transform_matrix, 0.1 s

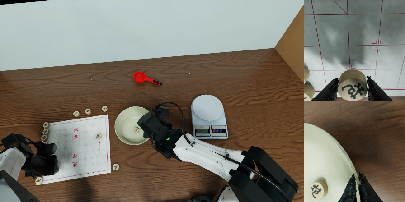R 321 -39 98, 66 10 -74, -13 -96 -25, 6. L 195 390 37, 2 -1 -100, 2 -100 1, 25. Camera 23 -15 813, 50 -3 -87, -10 -99 -2
right matrix: 0.736 -0.130 0.665 0.321 -0.263 -0.959 0.103 -0.039 0.624 -0.251 -0.740 0.098; gripper: 0.006
left matrix: 1.000 0.022 0.021 0.195 0.022 -1.000 -0.006 0.390 0.021 0.007 -1.000 0.037; gripper: 0.025

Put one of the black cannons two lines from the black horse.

right matrix: 0.735 -0.129 0.665 0.322 -0.262 -0.959 0.104 -0.038 0.625 -0.251 -0.739 0.098; gripper: 0.000
left matrix: 1.000 0.020 0.018 0.192 0.020 -1.000 -0.006 0.393 0.018 0.007 -1.000 0.030; gripper: 0.022
